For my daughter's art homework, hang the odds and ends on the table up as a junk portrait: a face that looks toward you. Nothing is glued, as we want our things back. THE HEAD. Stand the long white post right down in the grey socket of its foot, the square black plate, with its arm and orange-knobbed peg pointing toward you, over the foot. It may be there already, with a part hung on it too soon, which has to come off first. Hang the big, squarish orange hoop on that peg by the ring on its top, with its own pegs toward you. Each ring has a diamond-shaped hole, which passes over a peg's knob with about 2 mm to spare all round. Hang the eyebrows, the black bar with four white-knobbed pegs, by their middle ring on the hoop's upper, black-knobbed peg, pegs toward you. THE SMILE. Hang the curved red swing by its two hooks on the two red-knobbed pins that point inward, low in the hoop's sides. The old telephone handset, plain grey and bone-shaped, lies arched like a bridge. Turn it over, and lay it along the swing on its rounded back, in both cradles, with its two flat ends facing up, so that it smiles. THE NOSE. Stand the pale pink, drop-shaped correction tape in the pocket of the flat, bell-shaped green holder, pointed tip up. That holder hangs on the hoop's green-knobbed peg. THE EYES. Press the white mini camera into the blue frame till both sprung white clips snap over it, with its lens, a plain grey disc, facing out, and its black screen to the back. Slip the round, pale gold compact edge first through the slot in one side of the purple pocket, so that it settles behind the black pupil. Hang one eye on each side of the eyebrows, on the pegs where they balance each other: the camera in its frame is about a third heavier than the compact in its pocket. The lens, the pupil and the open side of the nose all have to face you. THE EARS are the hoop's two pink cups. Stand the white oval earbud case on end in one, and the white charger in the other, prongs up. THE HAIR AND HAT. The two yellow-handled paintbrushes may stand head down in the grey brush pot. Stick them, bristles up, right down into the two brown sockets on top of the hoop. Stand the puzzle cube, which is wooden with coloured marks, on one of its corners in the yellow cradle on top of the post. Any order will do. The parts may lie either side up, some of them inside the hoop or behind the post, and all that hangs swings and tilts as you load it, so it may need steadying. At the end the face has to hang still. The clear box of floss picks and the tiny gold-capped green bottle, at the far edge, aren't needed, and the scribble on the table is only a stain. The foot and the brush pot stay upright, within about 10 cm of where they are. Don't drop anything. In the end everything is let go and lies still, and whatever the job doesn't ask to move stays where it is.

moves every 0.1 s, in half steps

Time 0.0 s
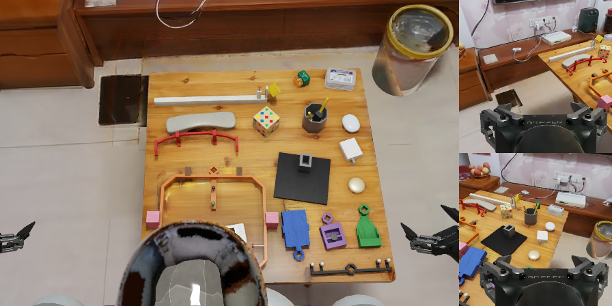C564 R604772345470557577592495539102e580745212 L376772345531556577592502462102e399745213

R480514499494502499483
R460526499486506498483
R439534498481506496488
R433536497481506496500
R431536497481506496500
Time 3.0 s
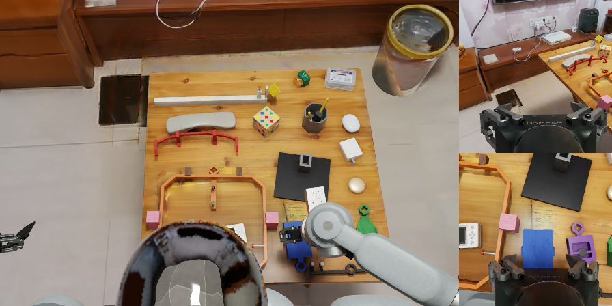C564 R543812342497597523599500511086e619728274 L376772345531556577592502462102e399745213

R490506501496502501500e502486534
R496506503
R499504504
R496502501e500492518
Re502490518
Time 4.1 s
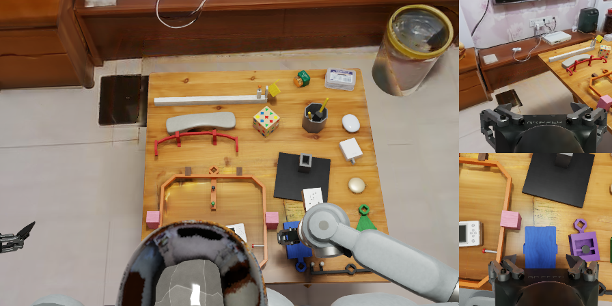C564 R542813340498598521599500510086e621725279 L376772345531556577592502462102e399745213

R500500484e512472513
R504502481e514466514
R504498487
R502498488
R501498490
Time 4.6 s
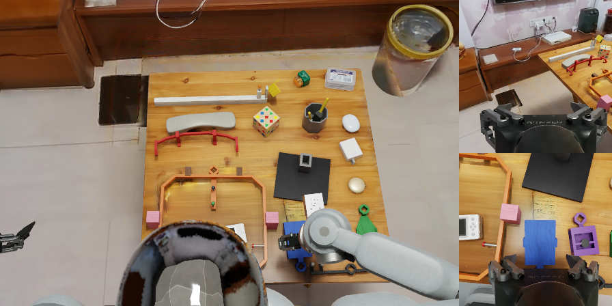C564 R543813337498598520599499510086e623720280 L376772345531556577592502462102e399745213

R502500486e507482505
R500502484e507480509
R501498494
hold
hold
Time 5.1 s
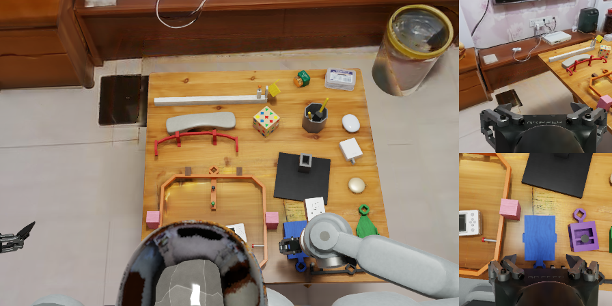C564 R543813335498598520599499510086e623718281 L376772345531556577592502462102e399745213

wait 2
R499516504
R499534508
R499544506
R500542502
R500534502
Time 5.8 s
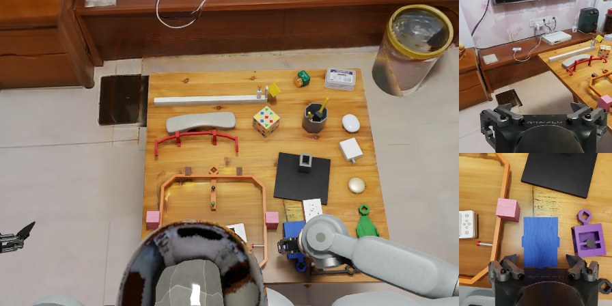C564 R543820337498598521599500511086e622721282 L376772345531556577592502462102e399745213

R500522500e498498514
R498518500e498494516
R501516504
R501516504
R499514504
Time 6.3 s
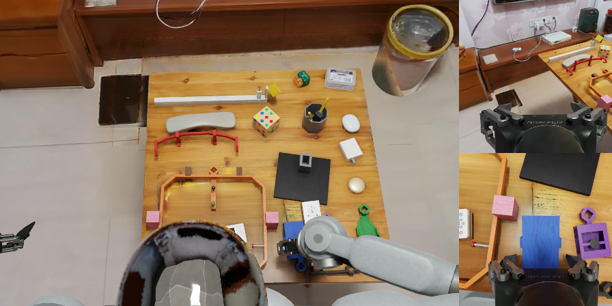C564 R543824337498598520599499511086e621721284 L376772345531556577592502462102e399745213

R498514502
R498514502
R500514500e500496512
R500512500e500494514
R500506502
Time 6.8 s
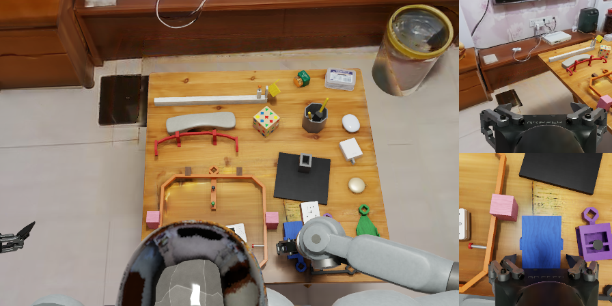C564 R543827338498598520599499511086e621721286 L376772345531556577592502462102e399745213

hold
hold
hold
hold
R500500500500498500460
R500500500500498500460
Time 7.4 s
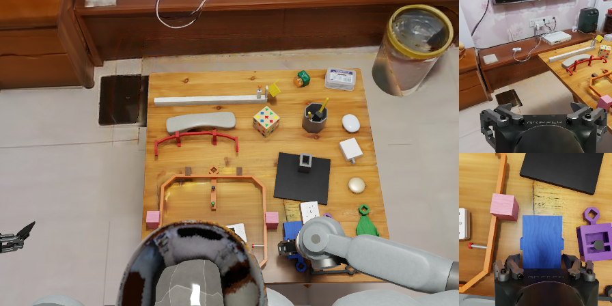C564 R542827338498598520599500511069e621721286 L376772345531556577592502462102e399745213

R500500502500498500460
R500500502500500500460
R502500502502500500460
R502500500502500500460
hold
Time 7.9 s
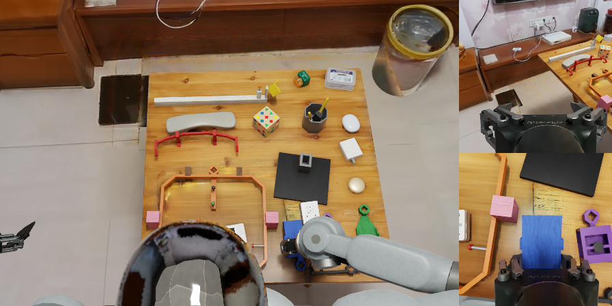C564 R543827338498598521599499511063e621721286 L376772345531556577592502462102e399745213

R499500496
R499500496
R499500496
R499500496
R499500496
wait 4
R500480500 L511502511505506505500
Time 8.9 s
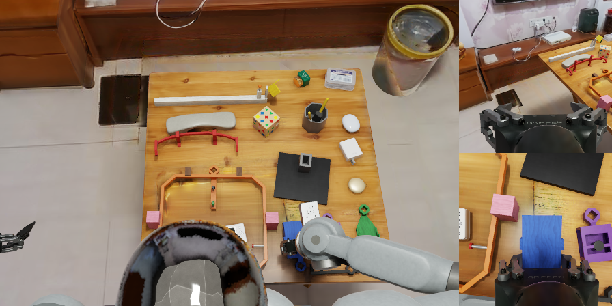C564 R542827338498598521599500511063e621721286 L376772345531556577592502462102e399745213

R500460500 L523502523509512511500
R489444506507496505490 L543500537514518514500
R479440509511494511490 L552498544516522518500e493504509
R464448505518490518490 L560494545519524520500e493504511
R454454506525488523490 L562492542521524521500
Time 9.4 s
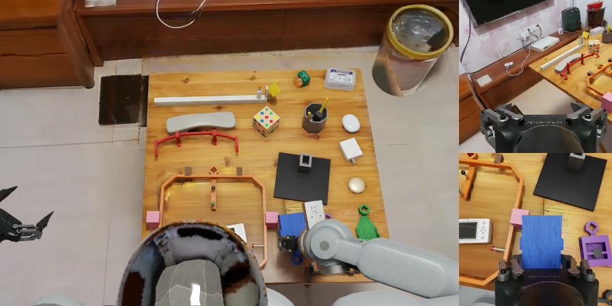C564 R537814339488594531598507517063e625714282 L387772355536550579582523447102e398747216

R473478491512492515490 L540494527514514512500
R475480491512492513490 L542492525513514510500
R460468501521488519490 L553490533518520516500
R473478491512492513490 L546492524513516510500
R475478493512492513490 L545490520513514510500
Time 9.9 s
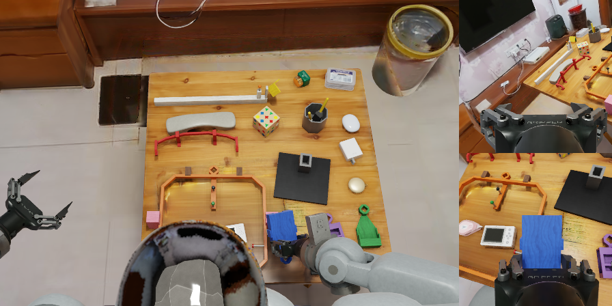C564 R529807339472586542595517527063e628707275 L398770362542544579570540441102e398749219

R460468501521488519490 L556486527520520516500
R475480493514492514490 L547488520515516510500
R475480491514492512490 L546490516513514508500
R464470499520490518490 L559484521518520514500
R471480494512492515490 L550486516515516508500
